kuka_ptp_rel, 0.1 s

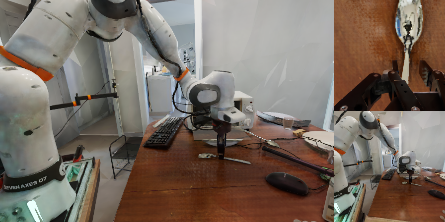R joints 33 39 -26 -111 28 146 25, 611 80 23, 0 0 -100, 58 81 0, 37. Camera 253 -460 407, 23 93 -28, 96 -26 -7

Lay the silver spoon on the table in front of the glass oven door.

PTP_REL {A1 0.71, A2 -2.29, A3 -1.06, A4 -0.33, A5 -1.74, A6 -1.85, A7 1.06}
GRIP(67.3)
